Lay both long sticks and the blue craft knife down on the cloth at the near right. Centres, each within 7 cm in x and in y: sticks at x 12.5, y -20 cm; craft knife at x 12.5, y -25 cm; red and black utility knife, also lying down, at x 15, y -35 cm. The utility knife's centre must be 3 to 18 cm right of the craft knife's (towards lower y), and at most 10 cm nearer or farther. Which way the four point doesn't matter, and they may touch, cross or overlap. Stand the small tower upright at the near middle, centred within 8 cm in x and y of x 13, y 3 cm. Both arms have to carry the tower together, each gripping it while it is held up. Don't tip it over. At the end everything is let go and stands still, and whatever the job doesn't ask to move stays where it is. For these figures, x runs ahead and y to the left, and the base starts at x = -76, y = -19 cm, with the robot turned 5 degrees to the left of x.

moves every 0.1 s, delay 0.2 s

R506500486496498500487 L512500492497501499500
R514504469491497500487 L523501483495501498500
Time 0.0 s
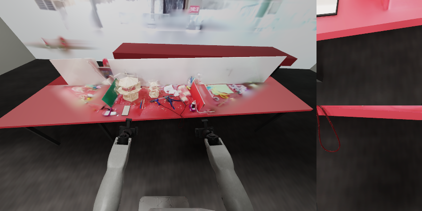C547 R594687360511564576599483500089e584652209 L444685362493562578599514498089e452652211 E500547

R515502471493498499494 L523500485496501497500
R519507467492498499485 L525504482495501496490
R516507464490497500484 L526504480493501497490
R517504463490497499492 L528503479493501497495
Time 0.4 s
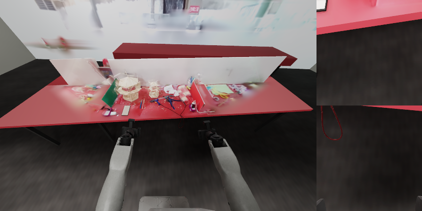C547 R597686352507571570599484506069e590651205 L453684357496567574599510496085e456653208 E500547

R518504465490497499488 L530502479494502496495
R516504468491497499487 L529502480494502496495
R515503473493498499493 L524503481494501497500
R511503479495499499500 L517502487496500498500
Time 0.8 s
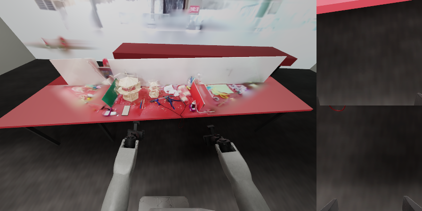C547 R601687339503579561598486514045e601648198 L464684349501573568600505494074e460653205 E500547

R511502487496500498500e557477497 L514502489497500499495
R507501492497499498500e541482500 L511503490497501499495
R508500495e524489500 L510503490496501499500e439496503
R507498497e512495499 L507500492497500499500e434497506
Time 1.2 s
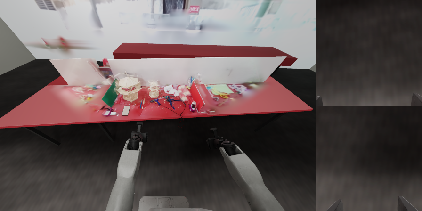C547 R603688334501582558598488515046e614643195 L471684345503575566600502493069e461652202 E500547

R503502497 L503501492497501501500e437499507
R501503497 L495500494498500502500e451498506
R501502497 L498498497499501501500e469498505
R502502497e512496500 L501499498
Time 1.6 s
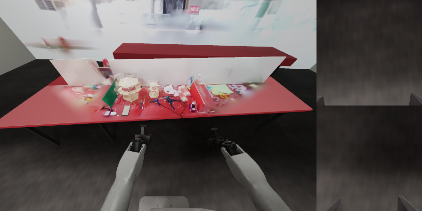C547 R605688335503582558598486515046e619640196 L475686341505578562600499493069e450652202 E500547

R502502498e516494501 L504501498499501500500
R503502498 L504501498e493501502
R502501500 Le493501503
L498500502
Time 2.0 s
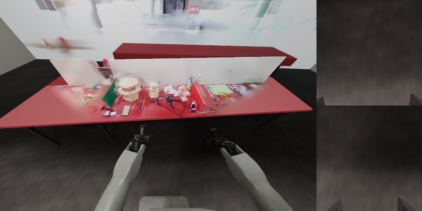C547 R604688334502582557598486516046e621639196 L476686340506579561600499492069e444651203 E500547

R498502499 L497501502
L497501502
L498502501
L498501501
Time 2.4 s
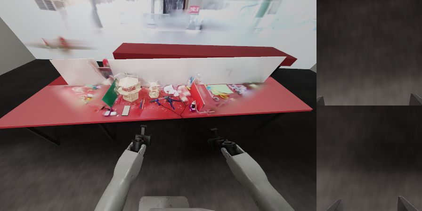C547 R605688334503582557598486515046e622639196 L477685340506579561600499491069e443651203 E500547

hold
hold
B505500500
B510500500
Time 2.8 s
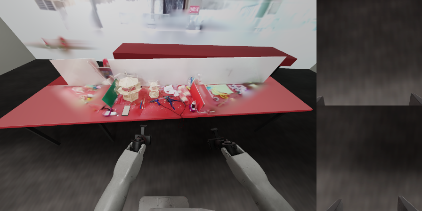C547 R605688334503582557598486515046e622639197 L477685341506579561600499492069e443651204 E500547

B515500501
B519500501
B520501502
B520501502
B520501502
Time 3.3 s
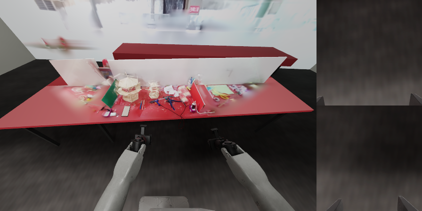C547 R601690328503582557598486515046e619640190 L473687335506579561600499492069e440652198 E500547

B520501501
B520501502
B520501502
B520501502
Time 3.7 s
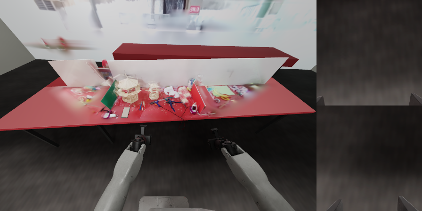C547 R602689334503582557598486515046e619639196 L474686341506579561600499492069e440651204 E500547

B520501502
B520501502
B520501502
B520502502
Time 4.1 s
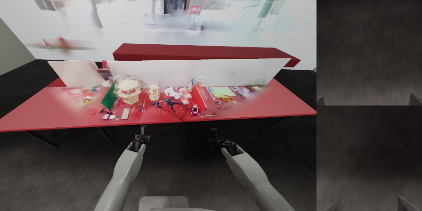C547 R603685336503582557598486516046e621636198 L475683342506579561600499492069e442648205 E500547

B520502502
B520502502
B520501502
B520501502
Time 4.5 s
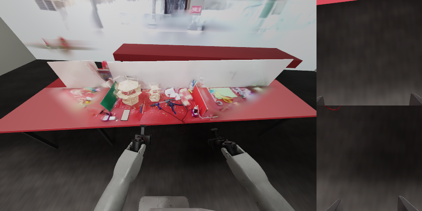C547 R602689335503582557598486515046e620640198 L474686342506579561600499492069e441652205 E500547

B520501502
B520501502
B520502502
B520502502
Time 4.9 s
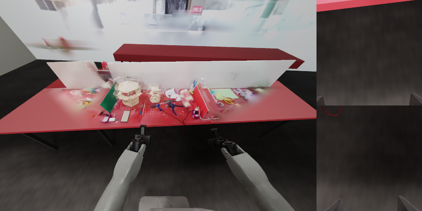C546 R599688339503582557598486515046e617638201 L471685345506579561600499492069e438650208 E500547

B520502502
B520501502
B520501502
B520501502
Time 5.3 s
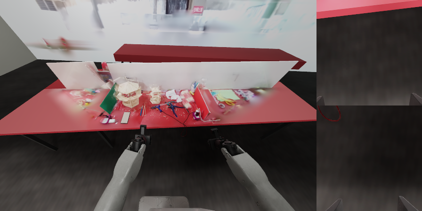C547 R602690336502582557598486516046e621640198 L474687341505579561600499493069e442652204 E500547

B520501503
B520502503
B520502502
B520502502
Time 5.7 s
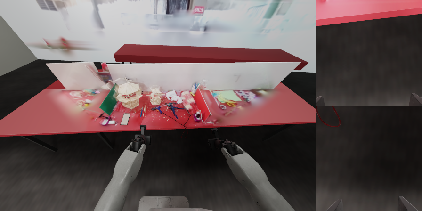C547 R606688336503582557598486515046e624638198 L477685342506579561600499492069e445650205 E500547

B520501502
B520501502
B520501502
B521501502
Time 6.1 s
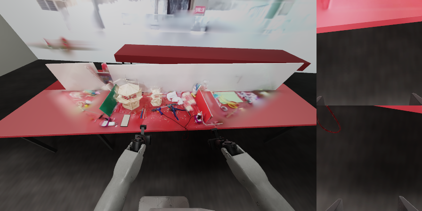C547 R605689334503582557598486515046e622640196 L476686340506579561600499492069e443652203 E500547

B521501502
B521502502
B520502502
B520502502
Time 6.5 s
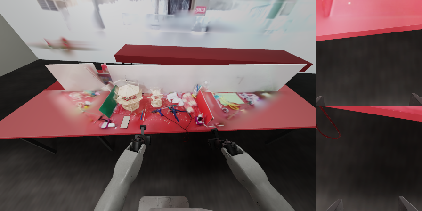C547 R602690333503582557598486515046e620641195 L474688339506579561600499492069e441653202 E500547

B520501502
B520501502
B520501502
B520501502
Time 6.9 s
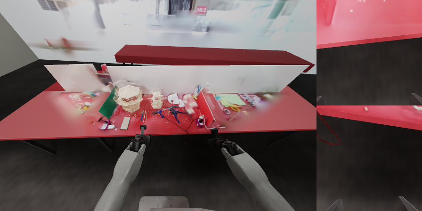C548 R602689330504582557598486514046e617640192 L473687338507579561600499490069e438652202 E500547

B520502502
B520502502
B520502502
B520501502
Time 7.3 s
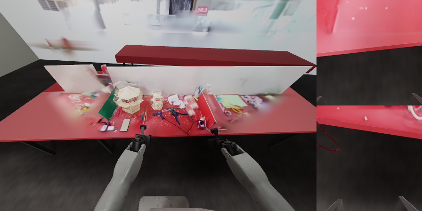C547 R598688332503582557598486515046e616639194 L470685339506579561600499492069e437651202 E500547

B520501502
B520501503
B520501502
B520501502
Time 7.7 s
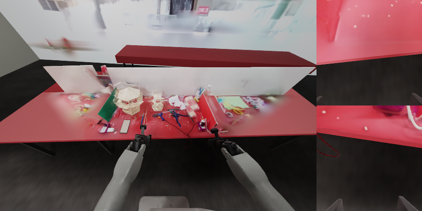C547 R604689336503582557598486516046e622640198 L475686342505579561600499493069e443652204 E500547

B520502502
B520502502
B520502502
B520501502
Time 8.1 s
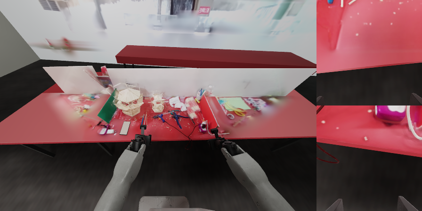C547 R603686334503582557598486515046e621637197 L475684341506579561600499492069e442649204 E500547

B520501502
B520501502
B520501503
B521502503
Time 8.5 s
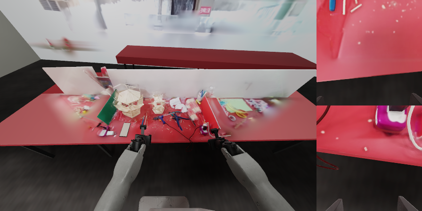C547 R603683336503582557598486515046e619633198 L474680343506579561600499491069e441645206 E500547

B521502502
B521502502
B520501502
B520501502
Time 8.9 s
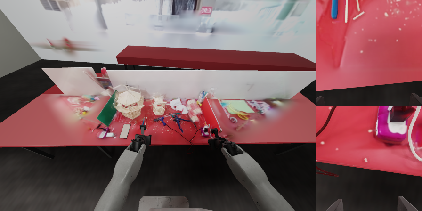C547 R602688334503582557598486515046e619639196 L474685341506579561600499491069e440651204 E500547

B520501502
B520501502
B520501502
B520501502
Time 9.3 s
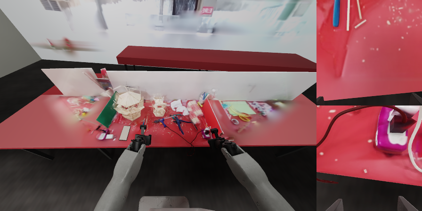C547 R603689335503582557598486515046e620640198 L475686342506579561600499492069e441652205 E500547

B520502502
B520502502
B520502502
B520501502
